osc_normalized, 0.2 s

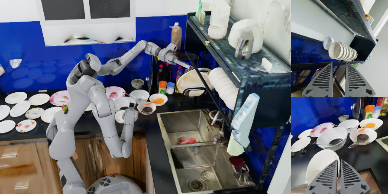R 287 235 128, 18 75 -64, 90 -39 -21, 8. L 661 26 593, 46 -88 -12, -75 -46 47, 40. Camera -217 -1385 1468, 31 77 -56, 93 -37 0

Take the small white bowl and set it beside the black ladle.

[-0.036, 0.049, -0.040, -0.033, 0.032, 0.005, 1.00, 0.036, -0.037, 0.021, -0.052, 0.064, 0.018, 0.30]
